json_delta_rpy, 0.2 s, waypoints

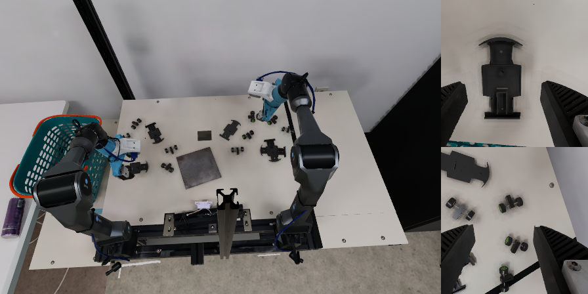R 442 -242 297, 39 21 -90, 87 -40 29, 64. L 270 285 189, 3 -20 -98, -100 -10 -1, 75. Camera -172 -49 1061, 50 -2 -86, -5 -100 -1

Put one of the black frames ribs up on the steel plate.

{"right": {"position": {"x": 41.2, "y": 12.2, "z": -53.5}, "rotation": {"roll": -1.9, "pitch": 3.8, "yaw": 12.5}}, "left": {"position": {"x": -0.2, "y": -2.2, "z": -2.3}, "rotation": {"roll": -0.7, "pitch": 0.7, "yaw": 0.2}, "grip": 0.78}}
